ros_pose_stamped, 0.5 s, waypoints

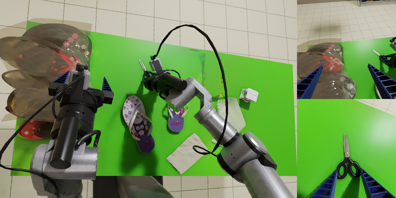R 513 -40 14, 48 24 -85, 43 -90 -1, 51. L 441 228 274, 81 -12 -57, -15 -99 -1, 103. Camera 298 196 883, 12 -25 -96, -3 -97 25
right_pose: {position: {x: 0.5125, y: -0.0397, z: 0.0137}, orientation: {x: -0.937, y: -0.213, z: -0.268, w: 0.064}}
right_gripper: {position: 0.0514}
left_pose: {position: {x: 0.4411, y: 0.2280, z: 0.2740}, orientation: {x: 0.884, y: -0.070, z: 0.461, w: 0.029}}
left_gripper: {position: 0.1034}

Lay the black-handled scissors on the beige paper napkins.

right_pose: {position: {x: 0.5135, y: -0.0413, z: 0.0137}, orientation: {x: -0.937, y: -0.213, z: -0.268, w: 0.064}}
right_gripper: {position: 0.0099}
